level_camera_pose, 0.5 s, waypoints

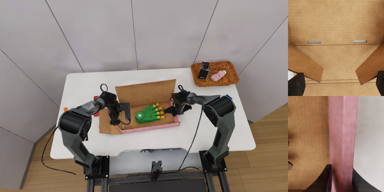R 173 1011 425, 0 100 -1, 99 0 16, 17. L -189 968 398, 0 100 -2, 15 -2 -99, 91. Camera 1051, -2 88 48, 100 2 0
R543753356500600499599500516017 L453742350500600498515498401091

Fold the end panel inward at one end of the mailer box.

R544752357500600499599500515016 L453742349500600497515497401091
